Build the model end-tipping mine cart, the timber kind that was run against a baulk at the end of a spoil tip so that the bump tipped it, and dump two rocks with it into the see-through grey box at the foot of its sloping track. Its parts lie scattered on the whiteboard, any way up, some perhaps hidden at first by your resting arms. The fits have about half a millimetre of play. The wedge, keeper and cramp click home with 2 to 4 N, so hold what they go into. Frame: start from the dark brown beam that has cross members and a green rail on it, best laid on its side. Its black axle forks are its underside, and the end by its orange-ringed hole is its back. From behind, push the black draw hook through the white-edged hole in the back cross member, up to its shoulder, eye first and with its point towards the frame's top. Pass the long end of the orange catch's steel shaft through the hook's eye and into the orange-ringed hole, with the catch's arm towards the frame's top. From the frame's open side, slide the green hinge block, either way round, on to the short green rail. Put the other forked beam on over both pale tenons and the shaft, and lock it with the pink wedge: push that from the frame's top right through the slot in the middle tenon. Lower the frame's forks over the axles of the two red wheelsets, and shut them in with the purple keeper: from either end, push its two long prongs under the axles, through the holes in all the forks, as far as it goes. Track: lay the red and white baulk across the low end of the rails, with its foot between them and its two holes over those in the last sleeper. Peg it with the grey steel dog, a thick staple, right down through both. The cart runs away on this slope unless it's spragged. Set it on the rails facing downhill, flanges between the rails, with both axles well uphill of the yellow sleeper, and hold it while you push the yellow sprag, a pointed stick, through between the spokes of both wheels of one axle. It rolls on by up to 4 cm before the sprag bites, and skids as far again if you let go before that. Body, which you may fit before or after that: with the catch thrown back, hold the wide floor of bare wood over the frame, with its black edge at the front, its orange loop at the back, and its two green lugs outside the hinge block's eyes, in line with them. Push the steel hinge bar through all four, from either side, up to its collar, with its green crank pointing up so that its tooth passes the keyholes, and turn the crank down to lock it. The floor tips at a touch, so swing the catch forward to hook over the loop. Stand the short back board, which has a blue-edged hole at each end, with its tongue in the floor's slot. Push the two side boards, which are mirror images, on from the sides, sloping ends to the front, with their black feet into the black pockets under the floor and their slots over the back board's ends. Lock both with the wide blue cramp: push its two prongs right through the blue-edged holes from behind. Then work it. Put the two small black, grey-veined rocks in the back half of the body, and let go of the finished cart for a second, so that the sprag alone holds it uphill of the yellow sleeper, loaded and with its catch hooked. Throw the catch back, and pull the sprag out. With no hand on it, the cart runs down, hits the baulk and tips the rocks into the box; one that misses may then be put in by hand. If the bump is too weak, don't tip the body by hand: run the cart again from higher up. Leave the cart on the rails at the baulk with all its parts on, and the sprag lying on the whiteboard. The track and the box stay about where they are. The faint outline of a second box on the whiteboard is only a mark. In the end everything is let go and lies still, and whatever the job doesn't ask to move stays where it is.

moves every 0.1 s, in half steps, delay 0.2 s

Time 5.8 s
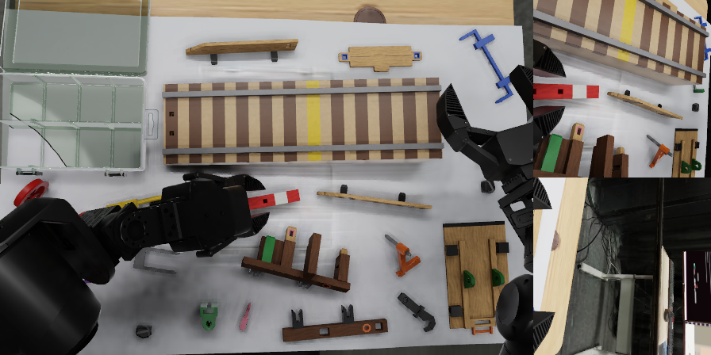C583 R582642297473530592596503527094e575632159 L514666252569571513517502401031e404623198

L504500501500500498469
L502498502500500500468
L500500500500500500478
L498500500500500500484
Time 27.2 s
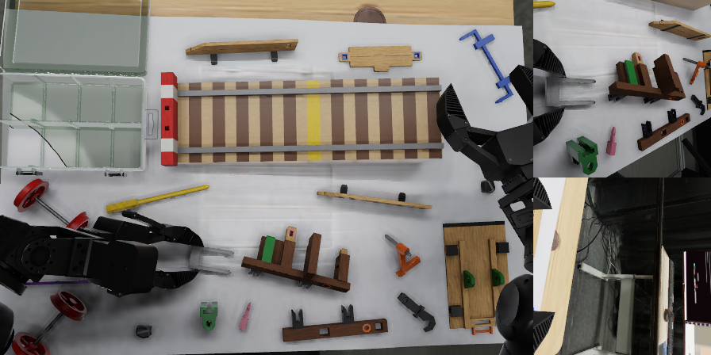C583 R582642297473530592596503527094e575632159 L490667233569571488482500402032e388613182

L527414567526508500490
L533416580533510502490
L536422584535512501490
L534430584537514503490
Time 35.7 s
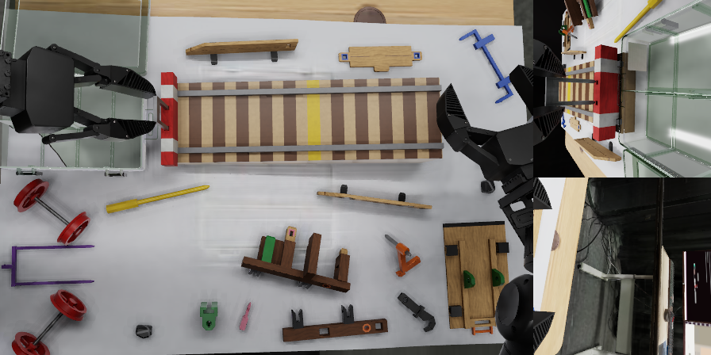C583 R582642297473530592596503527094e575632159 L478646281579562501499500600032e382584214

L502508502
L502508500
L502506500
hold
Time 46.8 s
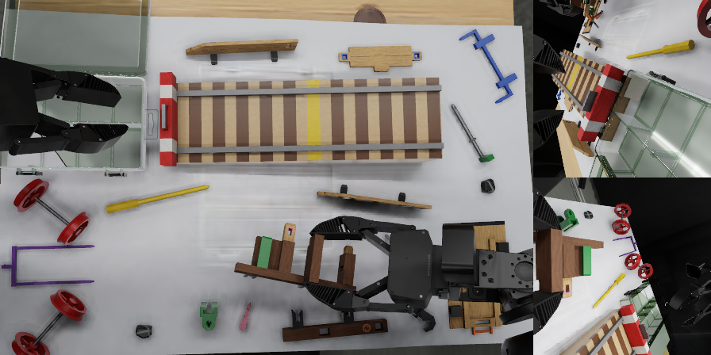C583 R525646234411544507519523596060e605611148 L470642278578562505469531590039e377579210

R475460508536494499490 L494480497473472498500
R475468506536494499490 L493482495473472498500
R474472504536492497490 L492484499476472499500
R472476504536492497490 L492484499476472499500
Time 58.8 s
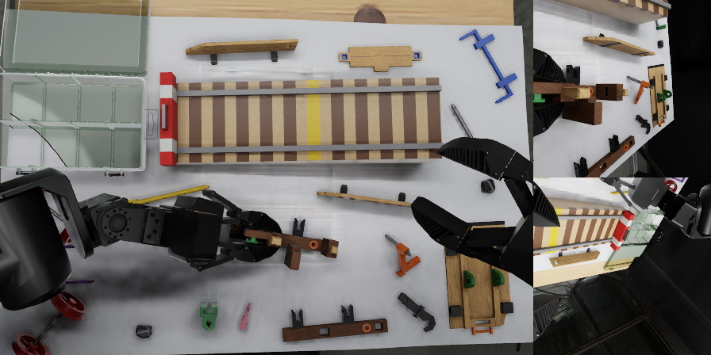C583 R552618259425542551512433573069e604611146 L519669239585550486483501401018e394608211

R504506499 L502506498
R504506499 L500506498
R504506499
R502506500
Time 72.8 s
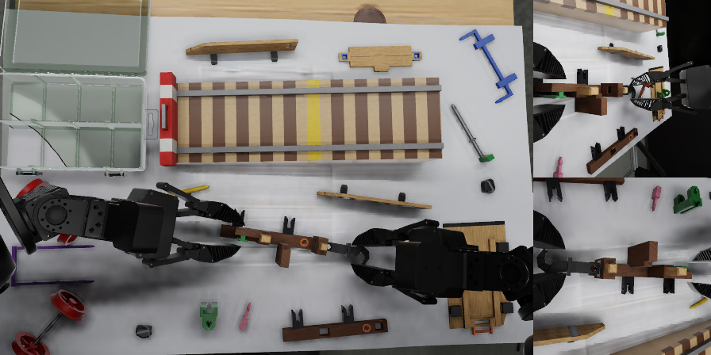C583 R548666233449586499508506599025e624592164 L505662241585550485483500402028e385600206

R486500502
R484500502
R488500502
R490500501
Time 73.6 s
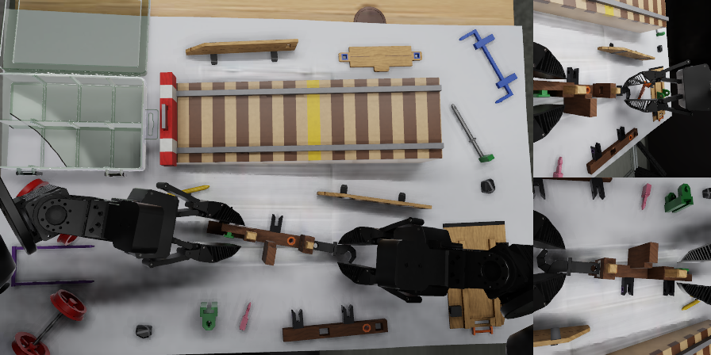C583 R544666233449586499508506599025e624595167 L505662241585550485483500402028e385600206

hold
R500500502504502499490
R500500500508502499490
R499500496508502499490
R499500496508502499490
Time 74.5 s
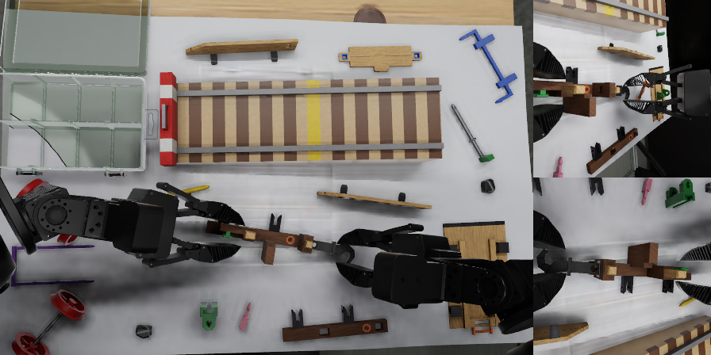C583 R543666233450587505510500600025e623594164 L505662241585550485483500402028e385600206

R490500501
R490500501
R494500501
hold
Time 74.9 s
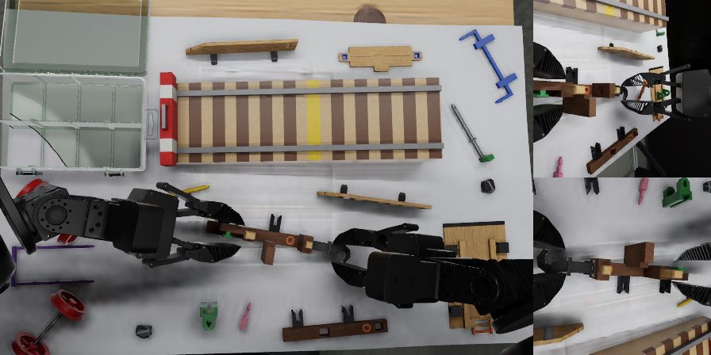C583 R542667233450587505510500600025e623595165 L505662241585550485483500402028e385600206

hold
hold
R498500502
R496500503
R488500504
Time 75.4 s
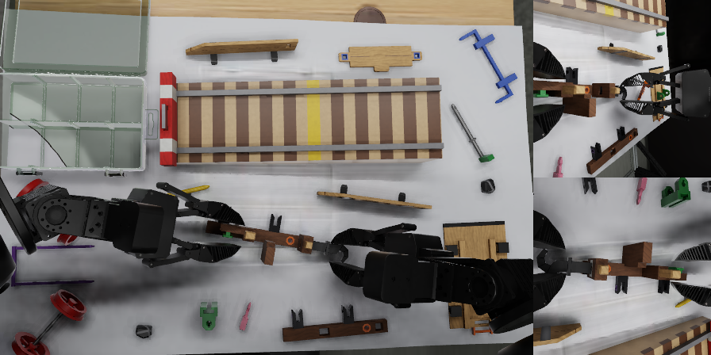C583 R541666234450587505510500600025e623596166 L505662241585550485483500402028e385600206

R484500504
R488500502
R488500500
R486500500
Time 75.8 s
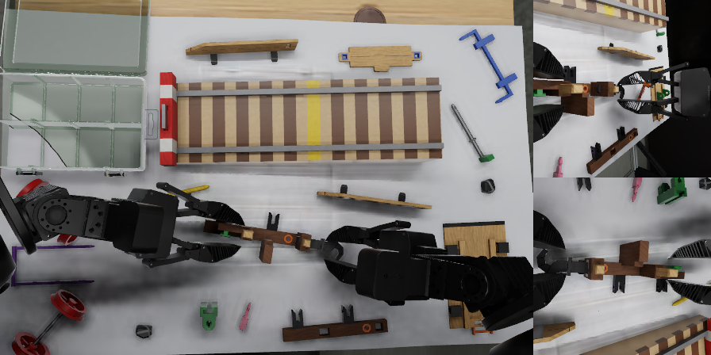C583 R539667234450587506510499599025e622598168 L505662241585550485483500402028e385600206

R486500500
R486500500
R488498502
R492498501
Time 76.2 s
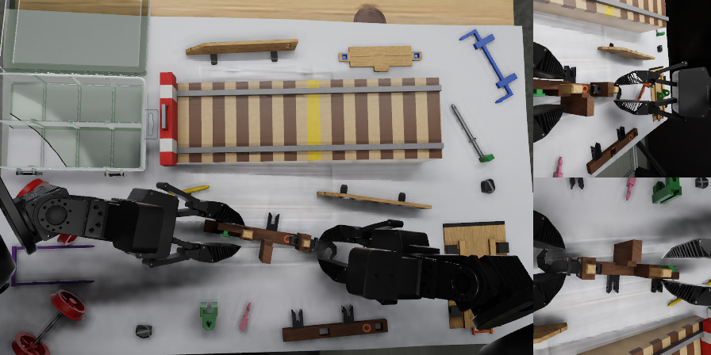C583 R537667235450587506510499599025e621600169 L505662241585550485483500402028e385600206

R498500500
hold
hold
R500500500
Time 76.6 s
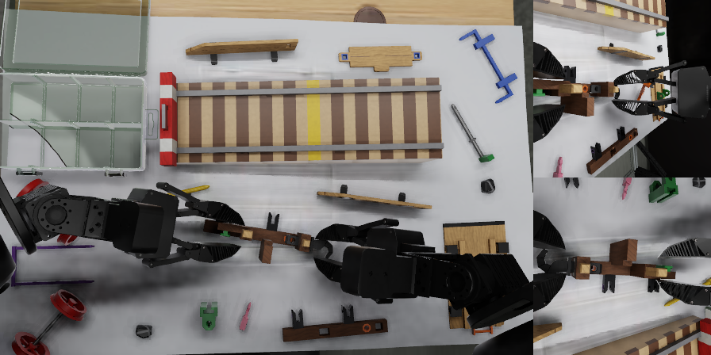C583 R536666235450587506510499599025e621601170 L505662241585550485483500402028e385600206

R500500502500498500490
hold
R501500504
R500500502
R500500500
R498500498
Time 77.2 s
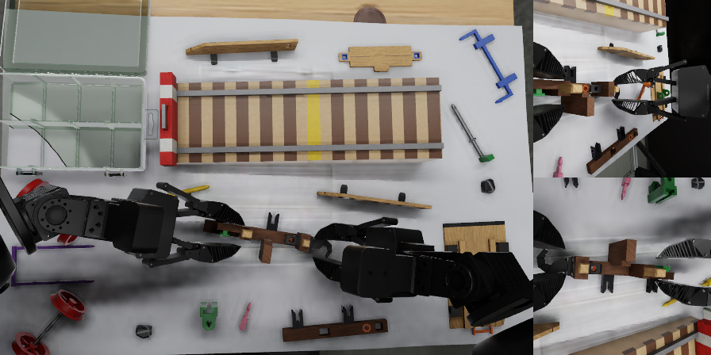C583 R535666235450586505509499600025e620601170 L505662241585550485483500402028e385600206

R498502498
hold
R498502500
R498500502
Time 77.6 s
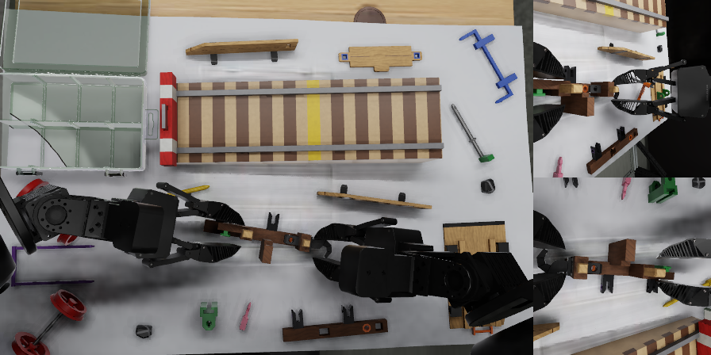C583 R535666235450587505509499600025e620601171 L505662241585550485483500402028e385600206

R498498502
R498500500
hold
hold
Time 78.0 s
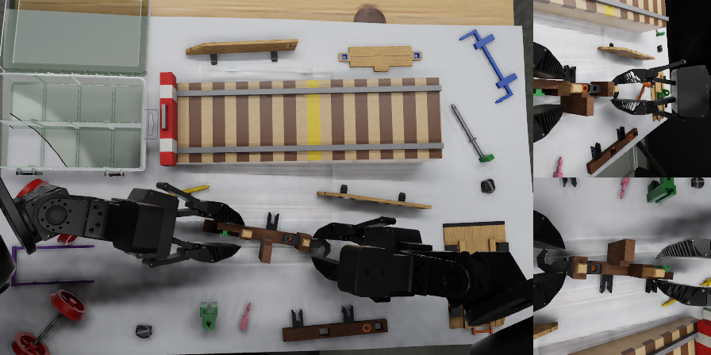C583 R535666235450587505509499600025e620602171 L505662241585550485483500402028e385600206

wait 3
R500498500500500500514 L486492504
R500498500500500500508 L473484506
R506488499500500500506 L467478509
R514478500 L469478508
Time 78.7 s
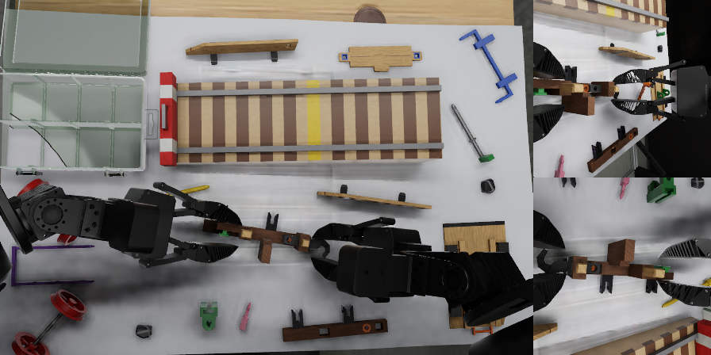C583 R534666235450587505509499600031e620601171 L502660241585550485483500402028e384598205

R518474500 L482486504
R518474498 L494494501
R515456508500496498500
R513440518499494496500
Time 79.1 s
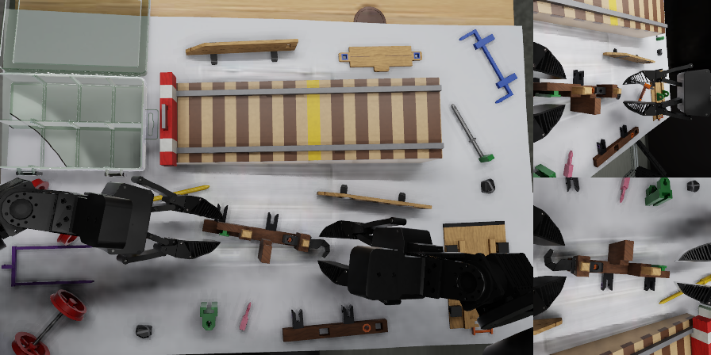C583 R537661235450586505509499600032e622599171 L498658242585550485483500401028e381595204

R507456521504496497500
R500468528503482495500
R495468537501468492500
R500472546503464490500
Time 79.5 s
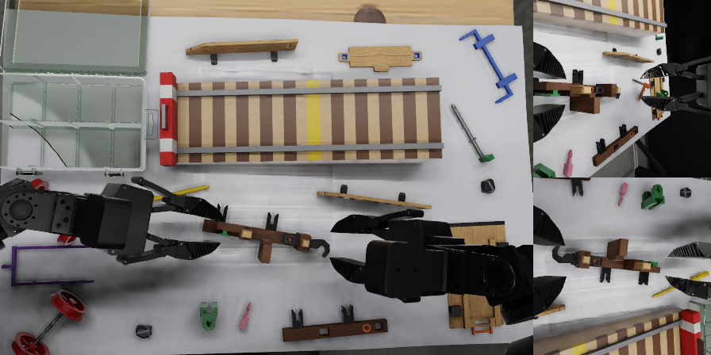C583 R538653237451587500501500600032e623597177 L498658242585550485483500402028e381595204

R499480538503462492500
R502488532503462494500
R504492530503464494500
R507496523501464496500
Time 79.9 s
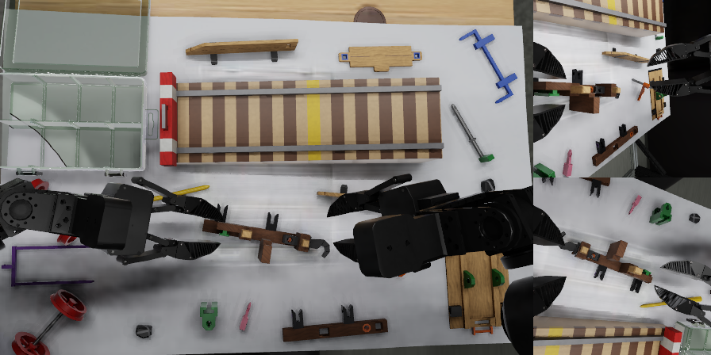C583 R537648245458590489473499596032e622595190 L498657242585550485483500402028e381595204

R507498519502462498500
R511500519504464497500
R510500517504464499500e496484533
R514500512504464499500e500480532
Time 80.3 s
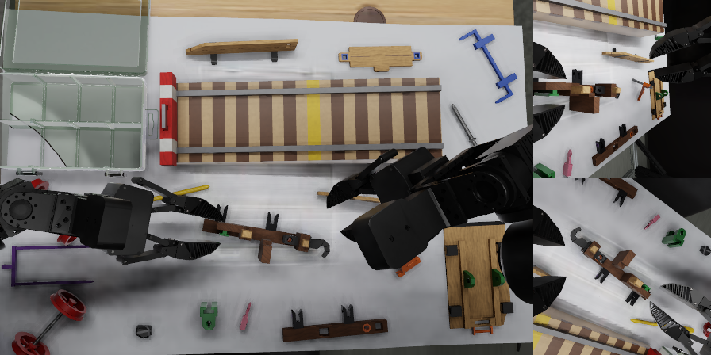C583 R538647248465591479444498583032e620596198 L498657242585550485483500402028e381595204

R518502512506464499500
R517502508504462501500
R517504506504462501500
R519504505504464501495e498482527
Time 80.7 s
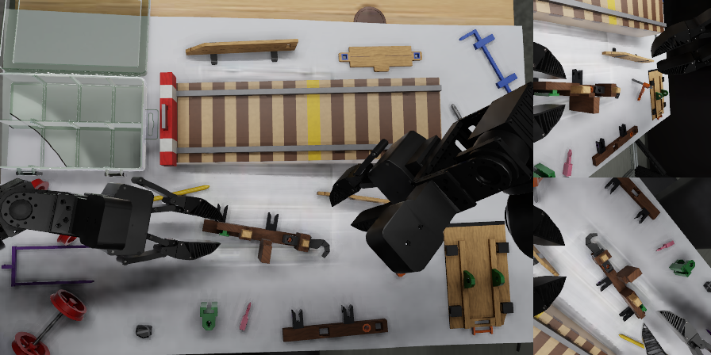C583 R541647249470592474425495566032e619594203 L498657242585550485483500402028e381595204

R518504502504464501495e500476526
R525504503506464501495
R524506499506464501500
R524508497506464503500
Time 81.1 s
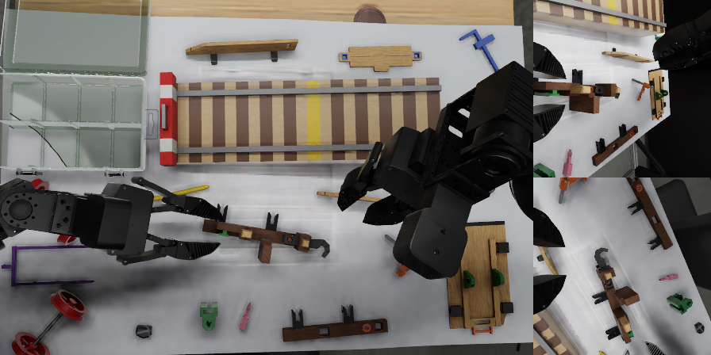C583 R544647249477593471410491543028e618592208 L498657242585550485483500402028e381595204

R524508495506464503500e499480520
R525508492506464501500e501472522
R531506492506464501500
R531508488506464501500
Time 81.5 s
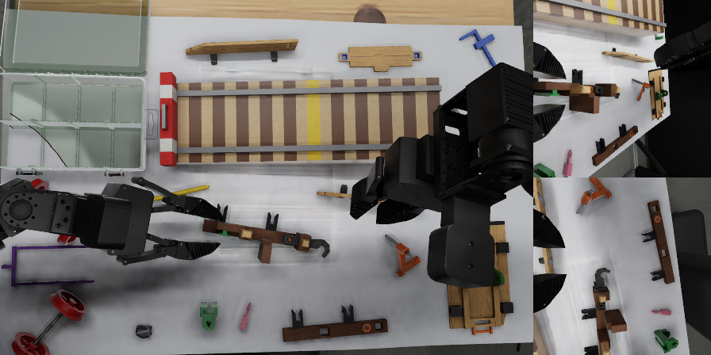C583 R549649248483594470402488516027e617591211 L498657242585550485483500402028e381595204

R531510488506464501500
R530512484506462503500e504478512
R534514481508462503500e507472509
R542514480508466499500
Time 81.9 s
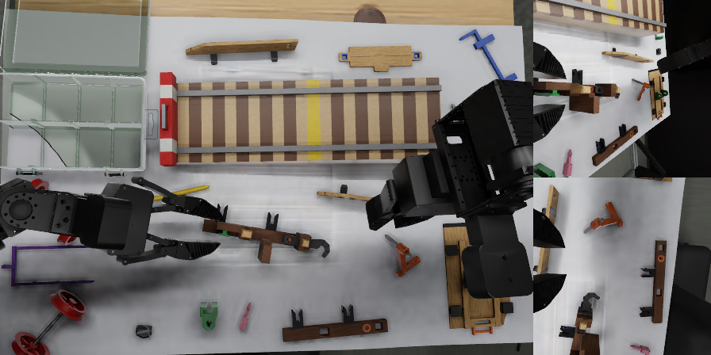C583 R554650244489595471402485487027e617589213 L498657242585550485483500402028e381595204

R535514477506470499500
R528512482504478499500
R520514481502488500500e510480497
R516514484500494500500e512476496
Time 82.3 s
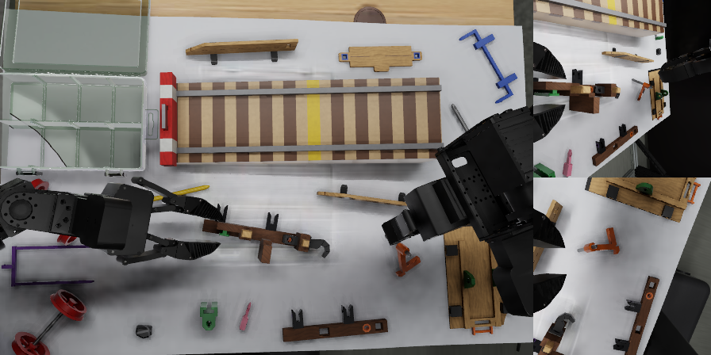C583 R561653241496597475407487465027e618585213 L498657242585550485483500402028e381595204

R516508488502494500500
R511510490
R509510489500496500500
R509508491
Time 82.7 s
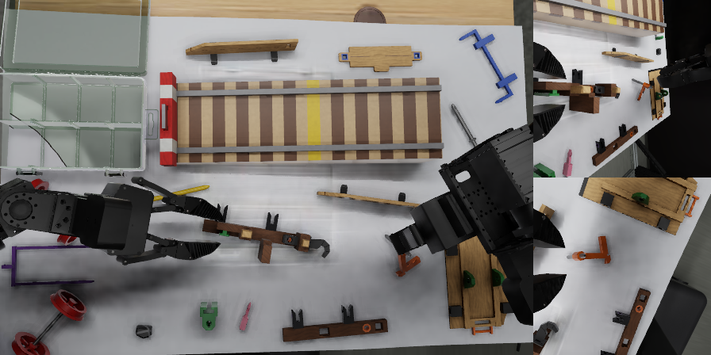C583 R564655238496597475409487461027e619583212 L498657242585550485483500402028e381595204

R509508491500496500500e506490497
R509506491e506488499
R507502495
hold
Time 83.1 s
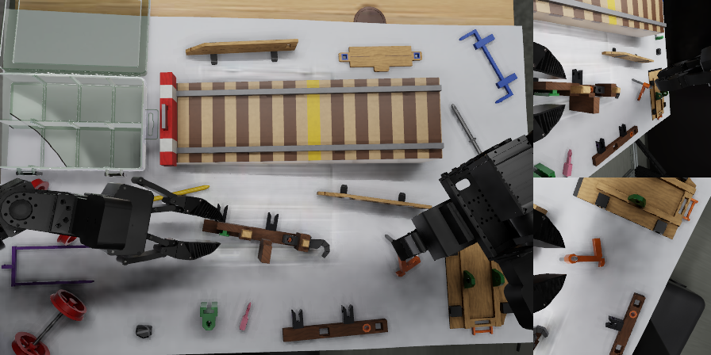C583 R565657237497597475410487459027e620583212 L498657242585550485483500402028e381595204

hold
hold
R501514496
R501526494502500500500
R499526494
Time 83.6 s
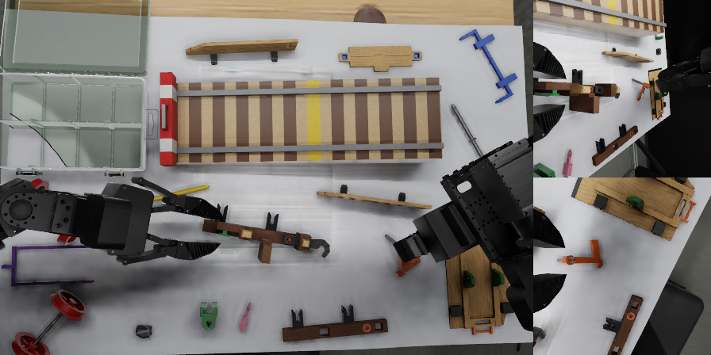C583 R566658236498597476410487459027e620582211 L498657242585550485483500402028e381595204

R497514496
R497512496
R498514498
R497514496
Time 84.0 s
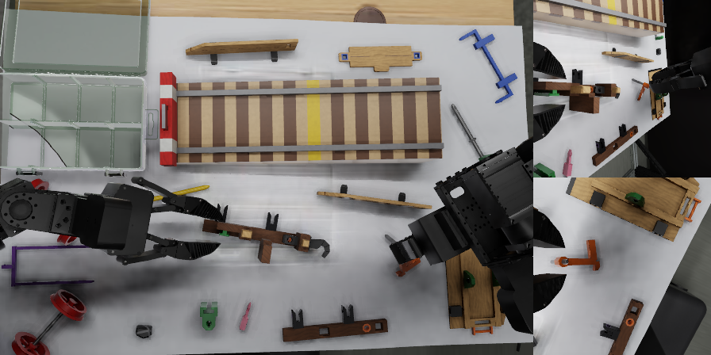C583 R566662236498597477410488458027e620584210 L498657242585550485483500402028e381595204

R497514496502500500500
R499516496
R497510496
R498506498
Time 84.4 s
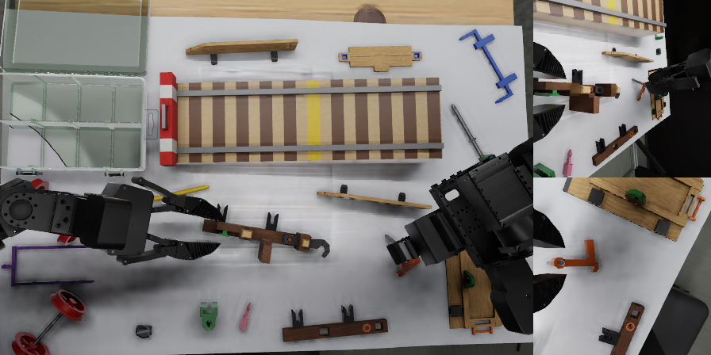C583 R566665235498597477410489458027e620585210 L498657242585550485483500402028e381595204

R498504498500500500473
R498502498500500500473e501492504
R498500500500500500481e501492504
R500500500498500500489
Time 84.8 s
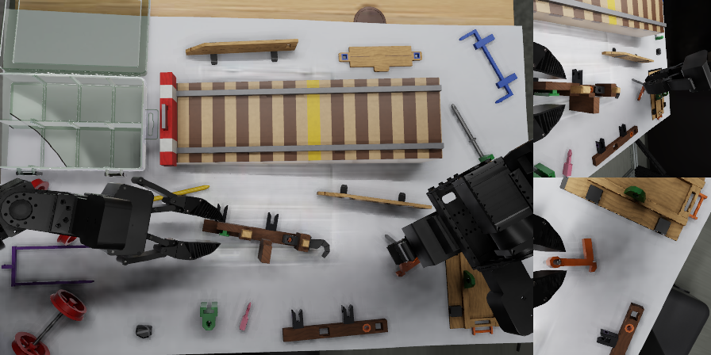C583 R566666235498597477410489458012e620585210 L498657242585550485483500402028e381595204

R500500500498500500488
R500500502500502500488
hold
hold
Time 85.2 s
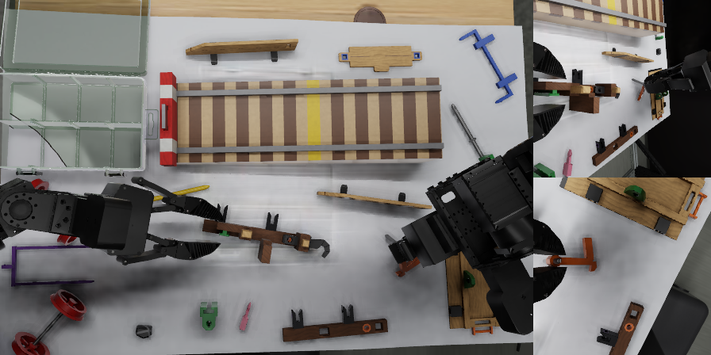C583 R566666235498597477410488458012e620585210 L498657242585550485483500402028e381595204

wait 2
R500486500 L490474503503500506500
R500474498 L478446505505500509500
R500480502 L485452508507500505500
R492466503500502500490 L490442501514502514500
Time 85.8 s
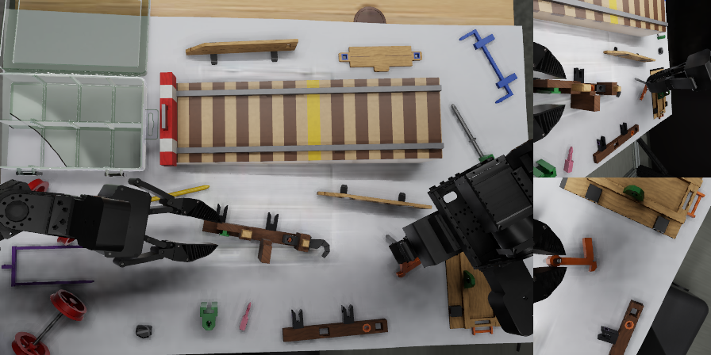C583 R566663235498597477410488459012e620584210 L496653242584553486483501401028e379592203

R484444502498506500490 L487420496522502525500
R459430512497514505490 L492402497530508526495
R435428515495524505490 L494416489528510528495
R429446516495524505490 L500444486523512523494
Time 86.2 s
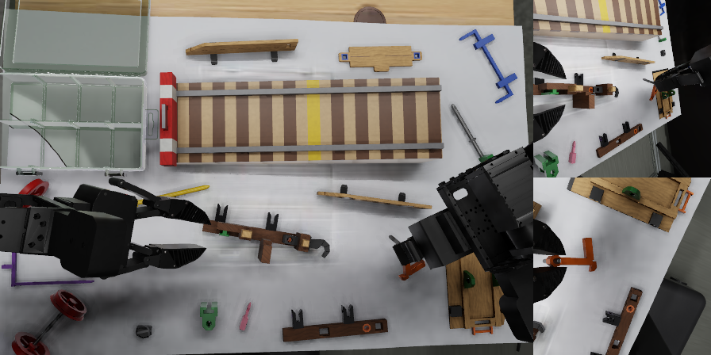C583 R559651236493596475407485468012e621580212 L493638241572569492479511403026e376584204

R431464514495520505490 L504462485521514517500
R435472513493520505490 L502478486517512518500
R463482507496512503490 L503484492511508509500
R461486507496512503490 L513504494509508505500
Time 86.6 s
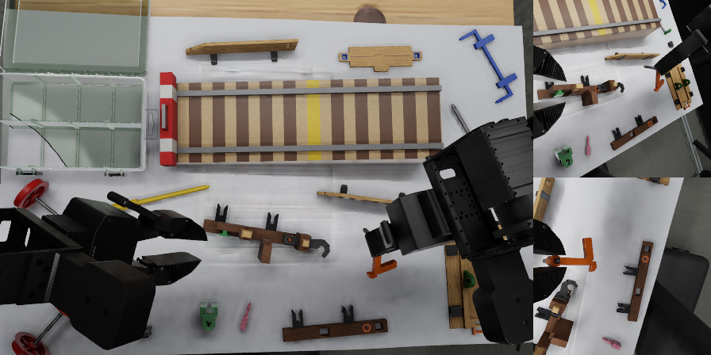C583 R547644238486595472403481483012e619579215 L492632238562578496470519406022e377581208

R441484512492520503490 L515526494507506507500
R431480514491522505490e480496529 L522530483507508507500
R433482515491522505490e480496529 L513518490505506505500
R433486515490522503490 L505506495
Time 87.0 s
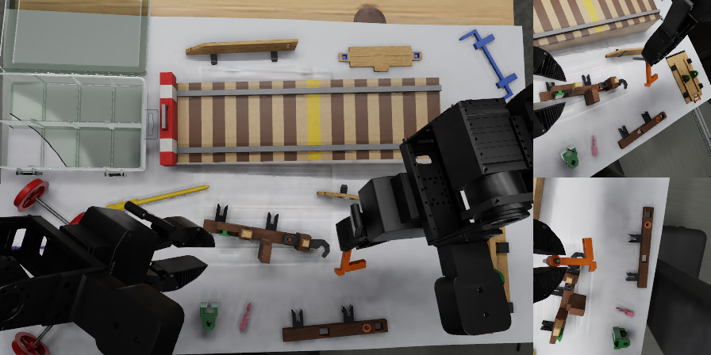C583 R536641240480593469403478497012e616580219 L495635237558581498465523409022e380582212

R437490511488518504490
R435492509488520504490
R431494514488524504490
R439496510488520504490
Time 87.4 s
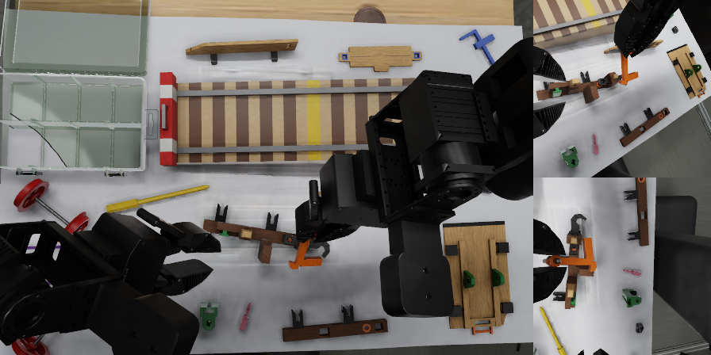C583 R523639243472590466404476514012e612581224 L496636236558582497463523410022e381583214

R443498510488518504490
R447502511486518504490
R453502509488516504490
R463502507492512501490
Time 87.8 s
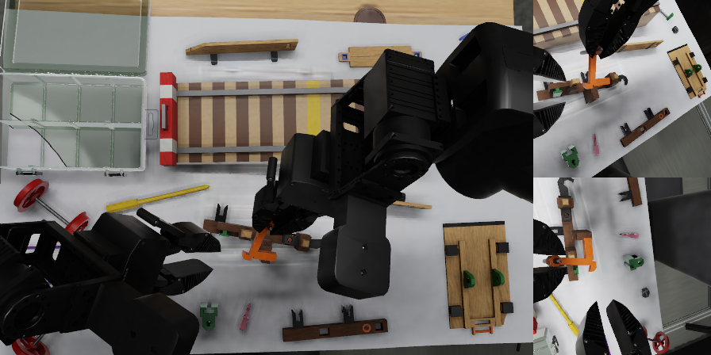C583 R509638246464586463408475531012e606584228 L496636236558582498463523410022e381583214

R470502504492510501490
R475502506492508501490
R480504505494508501490 Le498488502
R482502502496506501490 Le498488502
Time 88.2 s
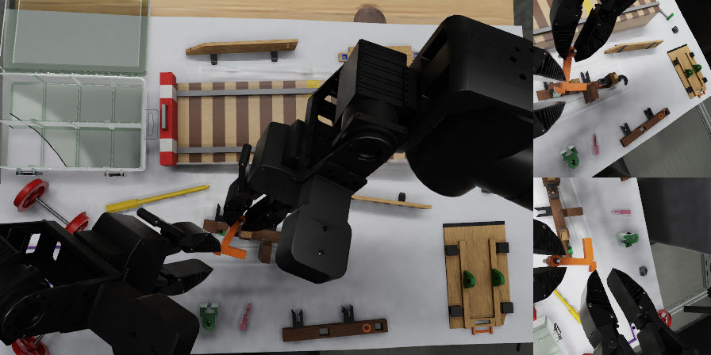C583 R503638247461583461411476539012e603585231 L496636236558582497463523410022e381583214

R484502500496506501490
R484502500494506503490
R486504502494504503490
R486504504496504501490
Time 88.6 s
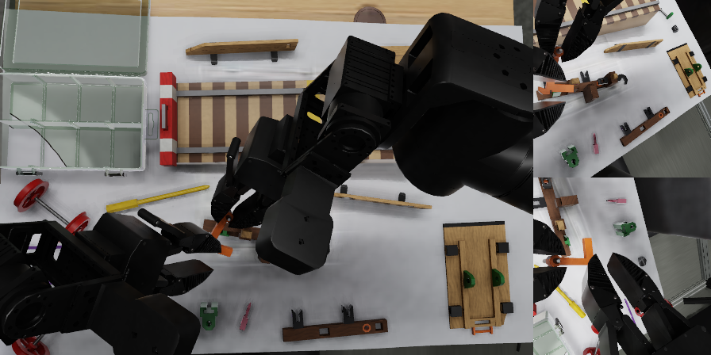C583 R501639247459582461413477543012e602586231 L496636236558582497463523410022e381582215

R492500501
hold
hold
hold
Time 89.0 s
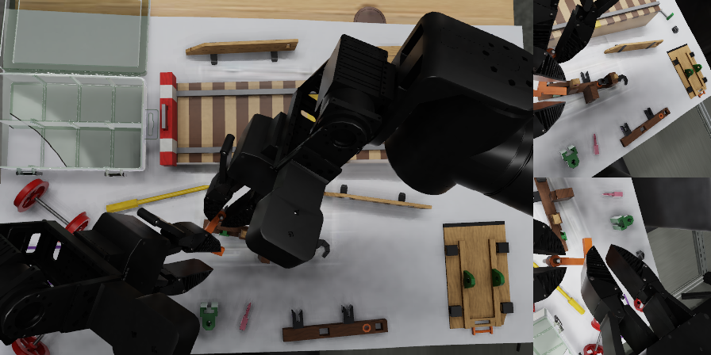C583 R499639248458581460414477545012e601587232 L496636236558582497463523410022e382582215

L508508499498500500500
L516514498496502501500
L518516498
L512516496
L510514497
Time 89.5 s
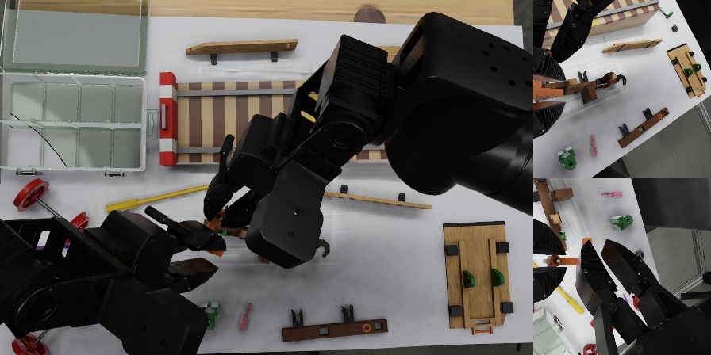C583 R499639248458581460414477545012e601587232 L498638237558582496462522410022e383583216

L508514497
L510514497
L508510497
L506506497
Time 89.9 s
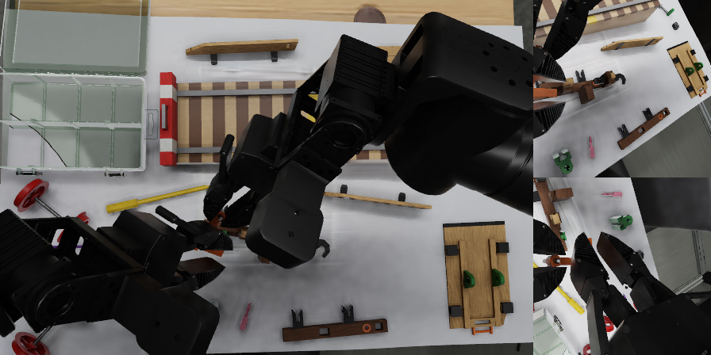C583 R499639248458581460414477545012e601587232 L500640236558582496462522410022e384585218

L504506499
L502506498498500500478
L502502498498500500478
L502500498500500500486
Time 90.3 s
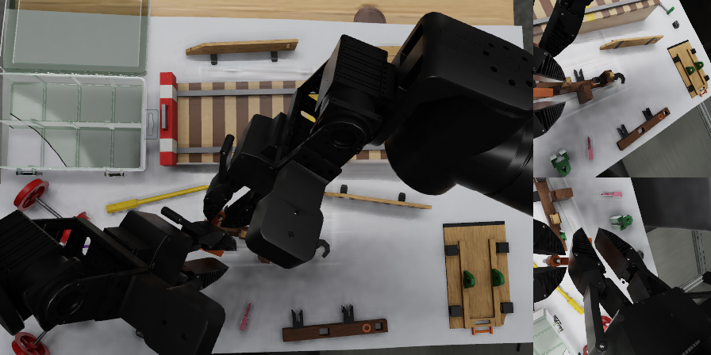C583 R499639248458581460414477545012e601587232 L500641236557582496462522410014e385586218

L502500500500500500491
L502500500500500500491
L502500500500502500491
hold
hold
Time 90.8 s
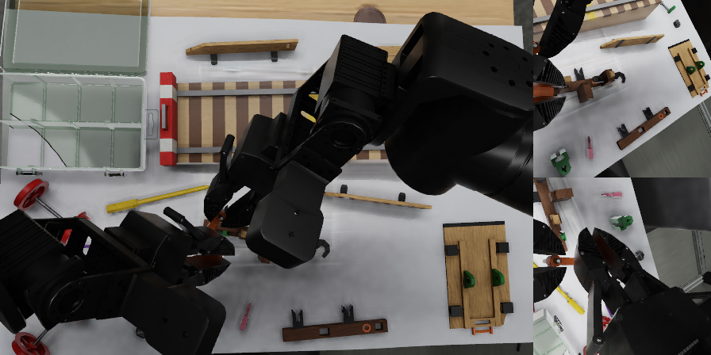C583 R499639248458581460414477545012e601587232 L500641236557582495462521410010e385586218

hold
hold
R498500500500500500514
R498500500500500500510
R500500500500500500508
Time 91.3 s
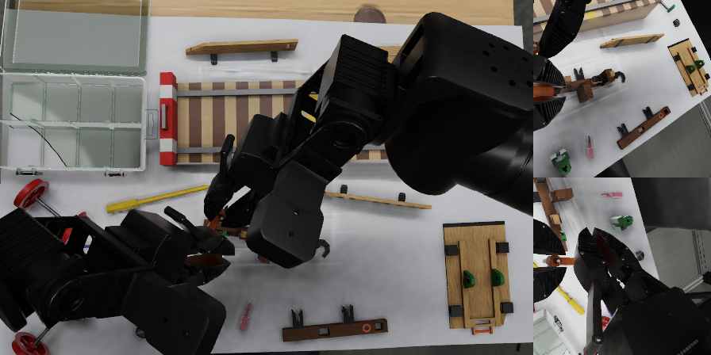C583 R499639248458581460414477545012e601587232 L500642236557582495462521410010e385586219

hold
hold
hold
hold
